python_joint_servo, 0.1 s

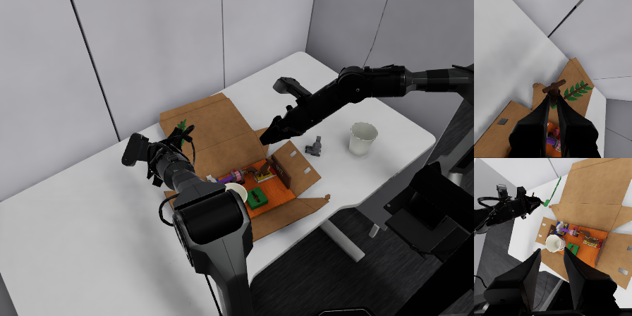R joints 40 87 -68 16 36 26, 299 -8 236, 43 57 -70, 19 -81 -55, 39. L joints -12 106 -69 -32 15 -19, 478 174 142, 66 -27 -71, 34 -73 59, 11. Camera -128 424 879, 51 -40 -76, -62 -79 0
right.servo_j([0.705, 1.520, -1.195, 0.284, 0.621, 0.453])
right.gripper.move(0.039)
left.servo_j([-0.211, 1.842, -1.199, -0.559, 0.254, -0.327])
left.gripper.move(0.011)

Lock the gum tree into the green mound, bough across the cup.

right.servo_j([0.648, 1.368, -1.095, 0.334, 0.532, 0.627])
right.gripper.move(0.038)
left.servo_j([-0.234, 1.773, -1.240, -0.712, 0.482, -0.438])
left.gripper.move(0.000)
